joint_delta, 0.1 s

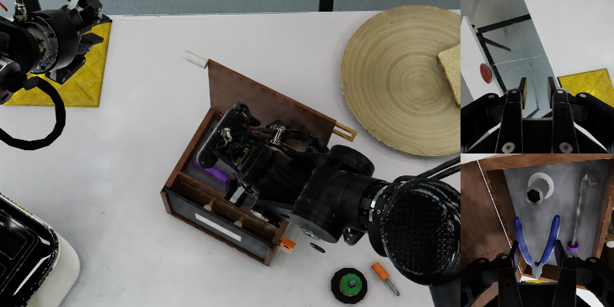R joints 105 0 -37 75 -55 28 -15, 456 -38 144, 43 8 -90, -75 59 -30, 48. L joints -104 23 48 -50 -50 -19 24, 603 179 302, 56 -32 -76, -66 39 -65, 29. Camera 101 5 1175, 33 -1 -94, -3 -100 0

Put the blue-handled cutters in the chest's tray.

R485505501491495497497457 L500500500500500500500499
